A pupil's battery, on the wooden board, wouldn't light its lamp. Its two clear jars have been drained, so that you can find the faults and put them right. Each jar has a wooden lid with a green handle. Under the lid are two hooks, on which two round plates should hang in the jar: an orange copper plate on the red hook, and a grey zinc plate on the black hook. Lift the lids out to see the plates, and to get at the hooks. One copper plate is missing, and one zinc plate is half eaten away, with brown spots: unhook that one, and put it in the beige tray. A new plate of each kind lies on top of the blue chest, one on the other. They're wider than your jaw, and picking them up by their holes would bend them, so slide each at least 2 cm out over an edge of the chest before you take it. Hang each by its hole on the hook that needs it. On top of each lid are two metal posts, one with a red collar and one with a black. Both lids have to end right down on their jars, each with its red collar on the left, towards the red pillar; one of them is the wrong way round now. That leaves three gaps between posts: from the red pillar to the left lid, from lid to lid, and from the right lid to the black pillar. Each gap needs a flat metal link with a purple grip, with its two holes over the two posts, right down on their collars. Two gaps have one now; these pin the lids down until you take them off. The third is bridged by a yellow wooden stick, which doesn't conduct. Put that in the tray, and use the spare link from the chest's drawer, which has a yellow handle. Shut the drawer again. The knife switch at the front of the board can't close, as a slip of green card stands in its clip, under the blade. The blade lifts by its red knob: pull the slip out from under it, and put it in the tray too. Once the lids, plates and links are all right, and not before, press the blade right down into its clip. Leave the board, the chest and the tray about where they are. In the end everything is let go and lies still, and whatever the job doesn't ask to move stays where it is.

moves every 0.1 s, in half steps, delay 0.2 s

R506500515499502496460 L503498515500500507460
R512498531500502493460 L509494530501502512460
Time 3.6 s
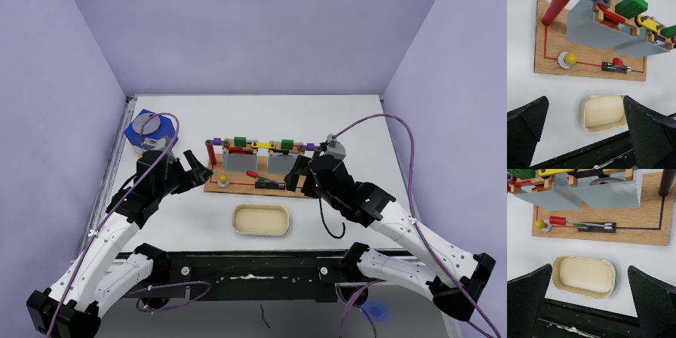C560 R535682347473559576592540502087 L460686352536554576583444501086

R522496556500502486460 L515488556502502523460
R531486579503504480484 L521472578506504530484
R525470585506502481488 L520454584513506532489
R522458590509498481500 L516450586516506533500
R521450596513498484500 L512448587517506535500
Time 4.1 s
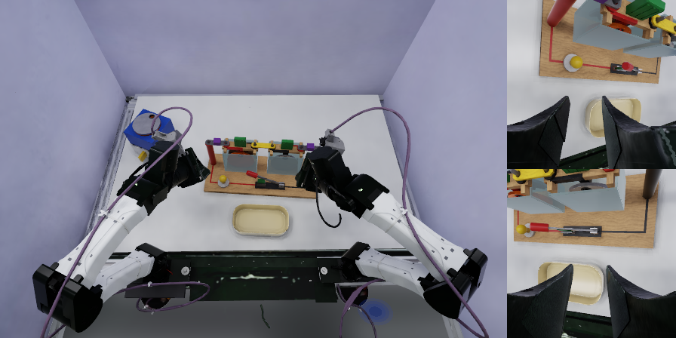C560 R539687353482565573595531496035 L463690359530563572588453503035

R525452602513498481500 L514448590516506537500
R516458579512498486500 L510460566512504528500
R517458581514498485500 L509466565510504532500
R521456583514498485500 L507466569510504535500
R524454590514500485500 L512460577510506535500
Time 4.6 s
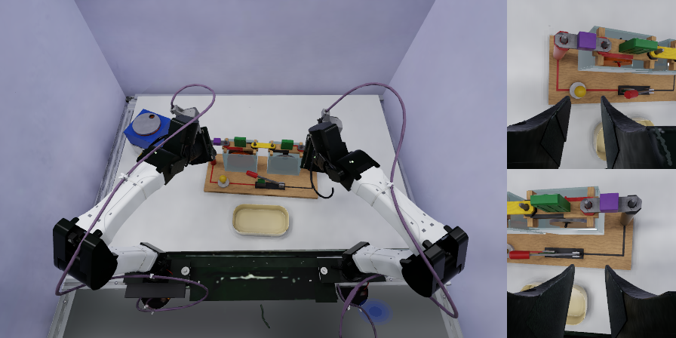C560 R544686367492569572598518495033 L466686374521565573596470499034

R524458590514502485500 L511464575510506535500
R521462578512500486500 L505470560507504531500
R518460568514500488500 L503470549507504527500
R516468557516502491500 L502480538508504521500
R513478547515502494500 L500490527507502517500
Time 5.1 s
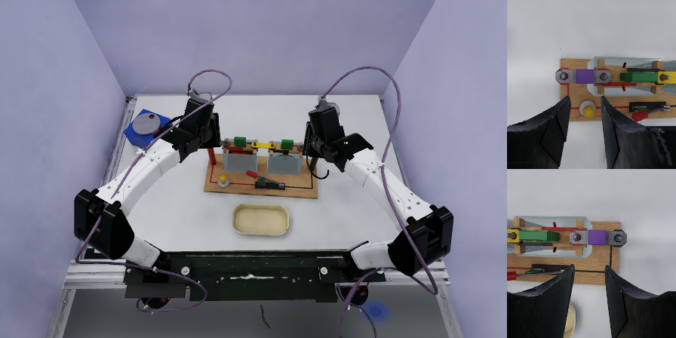C560 R548685378498570572600508495033 L469684386511567573599488496034

R510482539514502495500 L499498520506502513500
R512488535514504495500 L502496520507502510500
R512494531512504496500 L503496518507502507500
R514496527510506498500 L504498517508502504500
R513502522510506498500 L506498515508502501500
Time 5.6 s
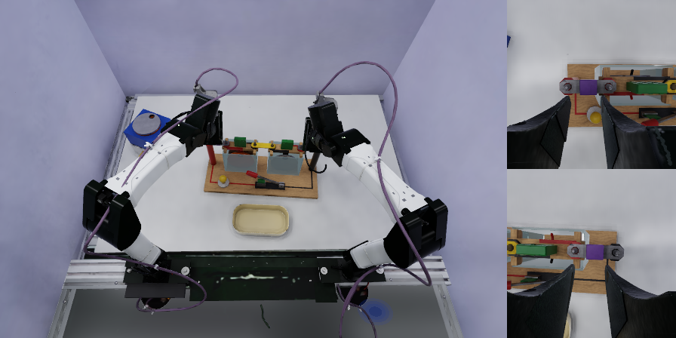C560 R548685383499568573600505497033 L469686389506568573600496495034

R514504520508506497500 L506502513507502503500
R514502520508506497500 L504504509505502504500
R514494520509506499500 L504502509505502504500
R512492521509506499500 L504500509505502504500
R514492520508506497500 L503500508
